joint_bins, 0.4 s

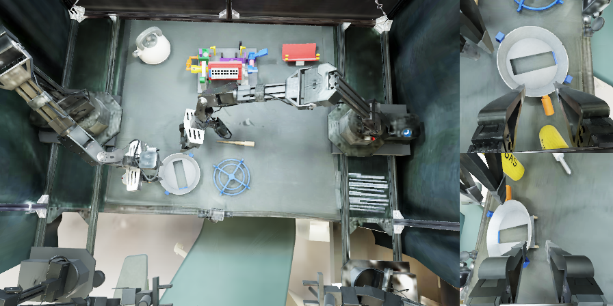R joints -3 41 -18 -136 -50 -31, -93 137 55, -51 39 -76, 86 19 -48, 24. L joints -51 -10 51 -131 -34 87, -185 202 78, -6 -58 -81, -99 -5 10, 39. Camera -291 -28 1016, 18 0 -98, 4 -100 0

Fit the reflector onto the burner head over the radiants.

129 133 115 119 122 133 95 128 128 128 128 128 128 158
